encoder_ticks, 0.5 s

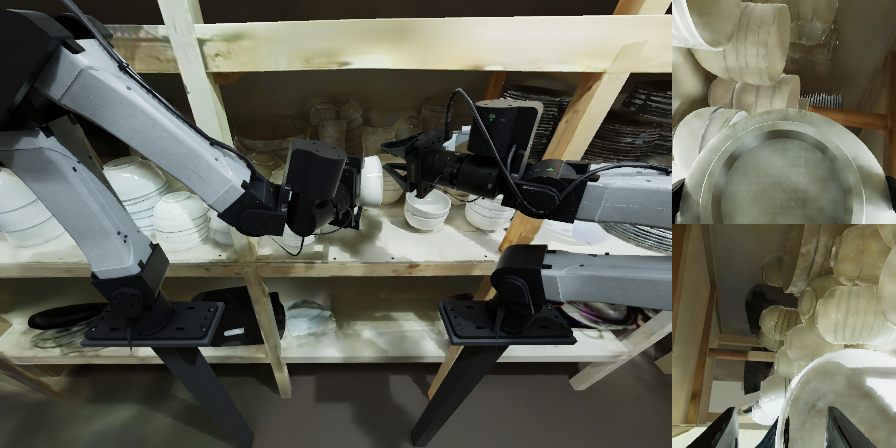R joints 49 30 18 5 6 81, 201 -109 235, 73 67 -12, 3 -21 -98, 39. L joints -80 89 37 36 -48 -108, 192 -53 180, 85 -50 -19, 21 0 98, 86. Camera -256 -4 427, 79 -1 -61, -1 -100 1
2603,2394,2255,2107,2120,2964,39,1142,3057,2464,2459,1502,819,86

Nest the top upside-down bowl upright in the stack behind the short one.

2649,2472,2258,2169,2192,2974,40,1140,3058,2457,2460,1500,819,60
